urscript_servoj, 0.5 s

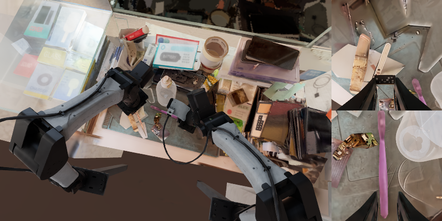R joints 36 108 67 -24 -14 -39, 319 -27 58, 18 44 -88, 97 -23 9, 26. L joints -26 111 80 -60 0 -81, 317 157 68, -1 1 -100, 82 -57 -1, 24. Camera 151 0 776, 24 5 -97, 20 -98 0
servoj([0.6267, 1.8779, 1.1679, -0.4263, -0.2455, -0.6825]) # right
rq_move(188) # right
servoj([-0.4466, 1.9350, 1.4037, -1.0527, 0.0033, -1.4155]) # left
rq_move(193) # left

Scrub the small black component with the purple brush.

servoj([0.5387, 1.7889, 1.4892, -0.8147, -0.3475, -0.6812]) # right
rq_move(90) # right
servoj([-0.5415, 1.9284, 1.3981, -1.0495, -0.0363, -1.5147]) # left
rq_move(208) # left
